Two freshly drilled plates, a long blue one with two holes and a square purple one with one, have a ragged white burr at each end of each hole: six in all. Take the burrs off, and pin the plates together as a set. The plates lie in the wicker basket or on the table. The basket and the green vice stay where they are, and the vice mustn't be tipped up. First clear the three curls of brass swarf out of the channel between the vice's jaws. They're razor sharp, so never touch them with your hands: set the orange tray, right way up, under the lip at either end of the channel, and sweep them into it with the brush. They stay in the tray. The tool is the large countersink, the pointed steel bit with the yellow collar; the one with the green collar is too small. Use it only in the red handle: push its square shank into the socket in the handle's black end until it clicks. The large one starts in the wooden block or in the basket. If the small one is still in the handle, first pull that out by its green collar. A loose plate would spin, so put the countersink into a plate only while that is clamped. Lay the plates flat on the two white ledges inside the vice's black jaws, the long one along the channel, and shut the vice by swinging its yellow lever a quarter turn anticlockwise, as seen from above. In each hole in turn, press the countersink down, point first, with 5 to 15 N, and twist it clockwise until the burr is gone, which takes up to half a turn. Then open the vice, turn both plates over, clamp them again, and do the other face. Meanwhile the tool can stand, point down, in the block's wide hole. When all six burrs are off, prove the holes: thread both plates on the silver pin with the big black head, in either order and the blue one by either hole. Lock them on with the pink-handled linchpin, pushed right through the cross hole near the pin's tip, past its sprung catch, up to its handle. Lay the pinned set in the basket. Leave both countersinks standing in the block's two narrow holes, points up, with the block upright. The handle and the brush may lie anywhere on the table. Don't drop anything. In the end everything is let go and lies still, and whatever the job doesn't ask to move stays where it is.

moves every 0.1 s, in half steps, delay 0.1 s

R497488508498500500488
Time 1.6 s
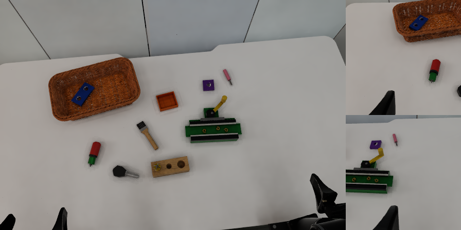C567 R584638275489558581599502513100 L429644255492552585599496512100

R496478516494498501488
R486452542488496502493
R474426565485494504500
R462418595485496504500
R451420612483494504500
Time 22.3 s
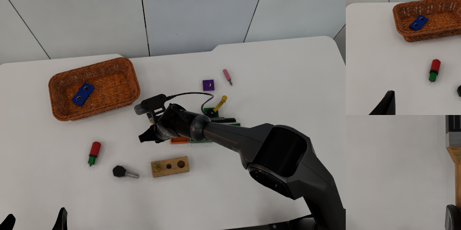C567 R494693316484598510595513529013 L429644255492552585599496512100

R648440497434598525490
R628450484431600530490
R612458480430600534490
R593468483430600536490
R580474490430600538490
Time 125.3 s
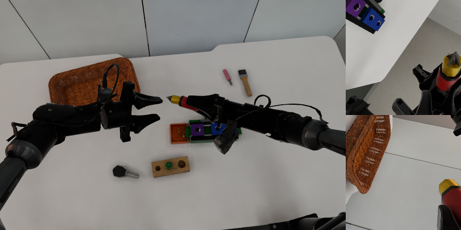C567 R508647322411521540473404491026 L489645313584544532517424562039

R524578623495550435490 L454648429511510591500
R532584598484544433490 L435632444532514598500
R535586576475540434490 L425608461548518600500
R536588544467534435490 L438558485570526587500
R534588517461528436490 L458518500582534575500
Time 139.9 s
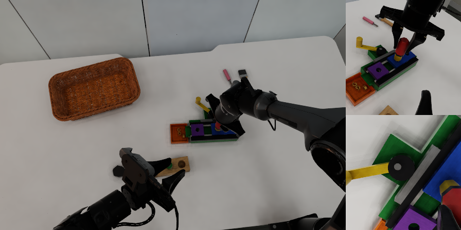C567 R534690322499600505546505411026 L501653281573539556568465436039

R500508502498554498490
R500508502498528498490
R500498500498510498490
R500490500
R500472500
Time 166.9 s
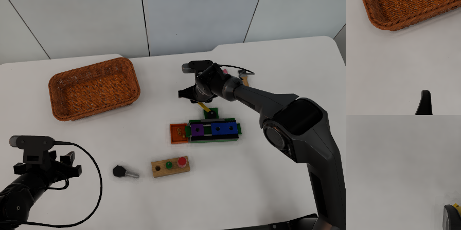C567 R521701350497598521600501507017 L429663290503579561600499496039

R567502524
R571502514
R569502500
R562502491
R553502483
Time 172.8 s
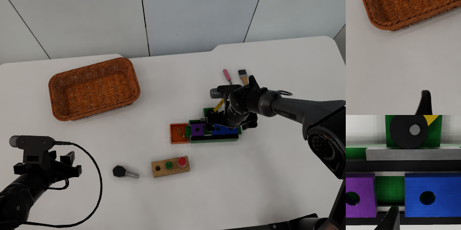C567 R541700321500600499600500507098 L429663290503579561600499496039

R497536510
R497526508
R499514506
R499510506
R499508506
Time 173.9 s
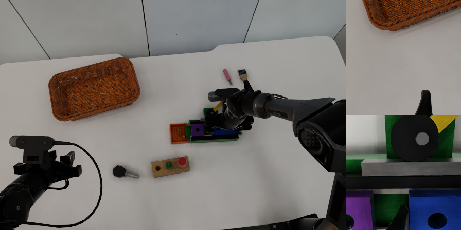C567 R540705322500600499600500507084 L429663290503579561600499496039

R500502502500500500460
R500502502500500500460
R500500502500500500460
hold
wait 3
R500496502 L504500513505496497490
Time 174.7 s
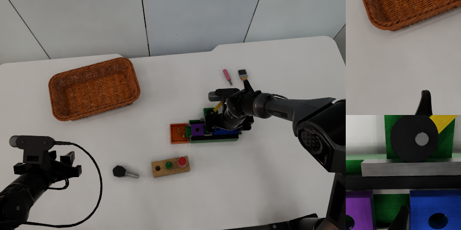C567 R540705322500600499600500506084 L429663290503579561600499496039

R500490500 L508500525511492496490
R498470500 L528496555527484484494
R498450500 L547496578538478473500
R475428502503504508490 L577490582546480460500
R452412507504510515490 L596482579550484449500
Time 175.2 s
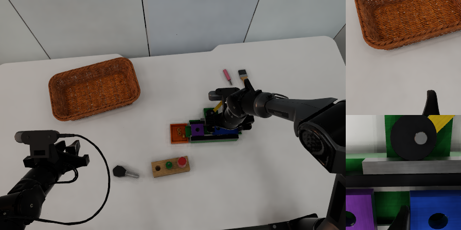C567 R540703322500600499600500506084 L435662299505569572599490503030

R405410510508520531490 L621470556550494435500
R369414511508526542490 L642462537547506424500
R347412508507532551490 L650456508540516419500
R337408507506534555490 L645454489532522420500
R337398507503536559490 L606464481521520438500
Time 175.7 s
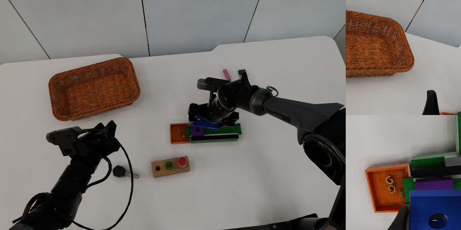C567 R520690323479598503597521490084 L459656309527537589584447496030

R339390507503534561490 L572476480512516459500
R344380500499534563490 L536490487505510480500
R349374496497534562490 L518498490501506492500
R362372490493532560490 L509504493
R374372488492528555490 L507506493
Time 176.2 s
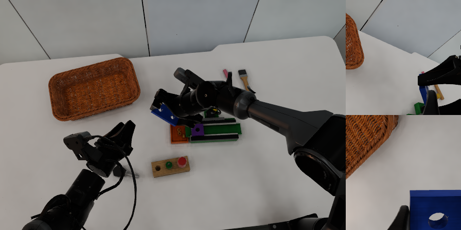C567 R486672323443582511574556464084 L470652307540522589570430486030

R413396489494520542490 L507506493
R442420494498514530490 L507506493
R472446498502506516490 L505506495
R486456502504504511490 L503504496
R492462503505500507490
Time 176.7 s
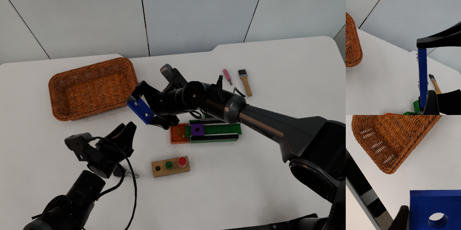C567 R475663322432572513560565454084 L471652306541522589569429486030

R494464501505500507490
R494464501505500507490
R494466499505500507490
R494470499505500505490
R496478499505498505490
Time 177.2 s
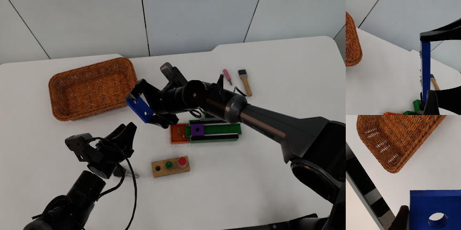C567 R475660322431571515559567455084 L471652306541522589569429486030

R498488502
R500496502
hold
hold
hold
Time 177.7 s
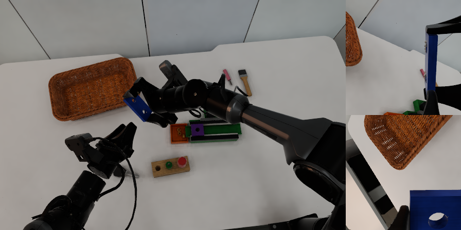C567 R474658322430569515558569456084 L471652306541522589569429486030

L501502508
L502506516
L501510536
L502508555
L507504562
L511502560
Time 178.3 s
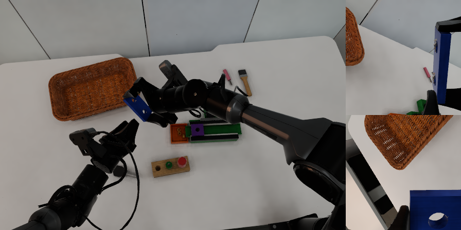C567 R474658322430569515558569457084 L472656312542524588570430486030

L515500553
L515500547
L511496534
L504494525
L502492516
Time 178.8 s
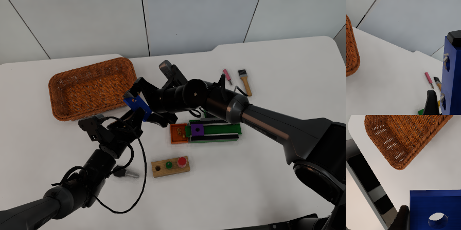C567 R474658322429569515558569457084 L475658319542524588570430486030

L498490512
L499490510
L499490510
L497490510
L497490508
L497492506502498500470
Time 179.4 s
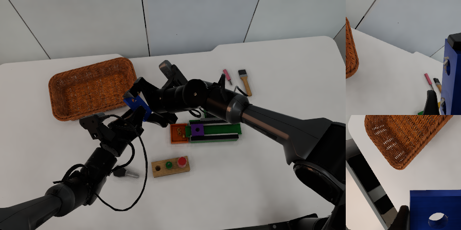C567 R474658322429569515558569457084 L475658320542523588569430486030

L497494506502500500470
L497496504500500500484
L500496502500500500490
L500496502500500500490
L500498502500500500491
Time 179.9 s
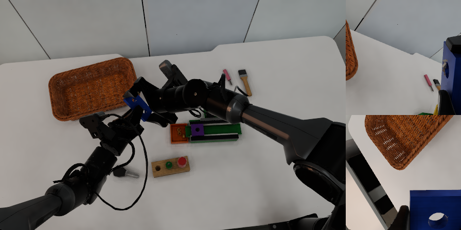C567 R474658322429569515558569457084 L475658320542523588570430485010

hold
hold
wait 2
R500502498500500500516
R500502500500500498516
R500502500500500498514
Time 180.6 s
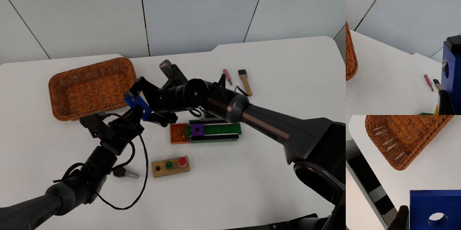C567 R474658322429569516558569456091 L475658321542523588570430485010

hold
hold
hold
hold
R504494499
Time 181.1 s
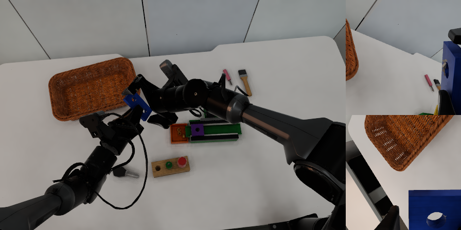C567 R474658322430570516558568456098 L475658321542523588570430486010

R508490497
R527474496
R544462492
R562466489494500497500
R572476490491502493500
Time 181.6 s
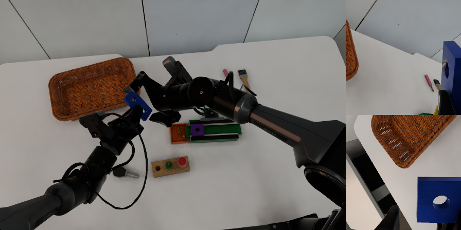C567 R477652322429568517557570457098 L475658321542523588570430486010

R602504491479508481500 L508500501506504511491
R626528492468512469500 L514500502511508520491
R657546491460520458500 L531502507526518546491
R676554487457524449500 L551506509537528568491
R676550483459528450500 L565512510546536586491
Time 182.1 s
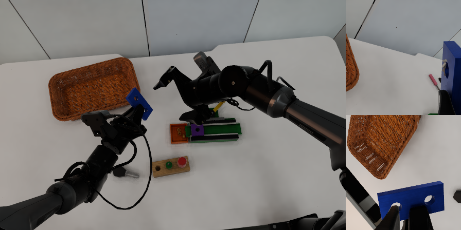C567 R503652321444582510563550441098 L478657322544523587581447473010

R669542480463530450500 L572514508551540592491
R624532480473524464500 L574518505555540595491
R583524482479516475500 L574520503557540593491
R544516486488508486500 L573524501559538594491
R522512487491504493500 L573524501561540592491
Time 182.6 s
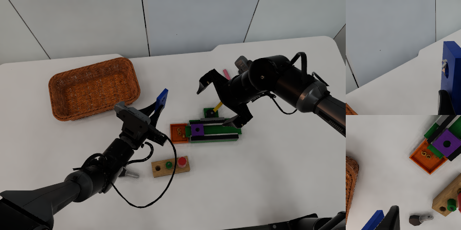C567 R524656320464593505561527426098 L492660323554522581579519442010

R514510488493502495500 L573524499564540590491
R514512488493500495500 L571524496564540588491
R512512488492500497500 L572526494566538586491
R512510488492500497500 L570530492568538585491
R509508491494500497500 L570532490570538585491
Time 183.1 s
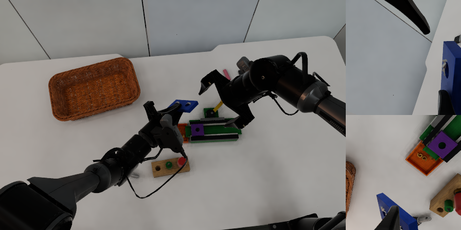C567 R526657319466594503561525425098 L506664323563522574530582450010

R505506495 L568532490571538583491
R502502498 L567530487570536575491
L561530487567534570491
L544526488547524549491
L529518492530516533491
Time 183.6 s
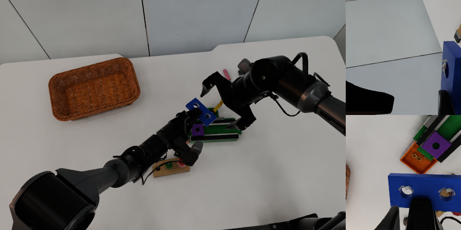C567 R526658319466594502562523425098 L518669321570523568474596494010

L515510496514508514491
L508508497505504507491
L507510497
L505510497
L505510497
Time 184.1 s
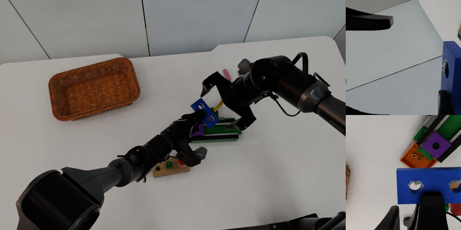C567 R526658319466594502562523425098 L519669321571523567468595502010

L504512499
L504510499
L502506498
hold
hold
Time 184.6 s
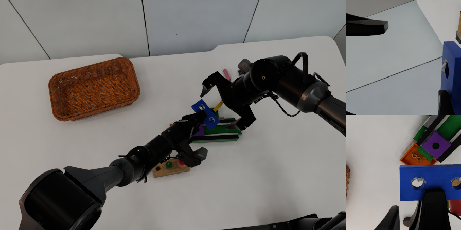C567 R526658319466594502562523425098 L520670321571523566468595501010

hold
R495508503
R491514505
R482532512
R476548515
R471554518
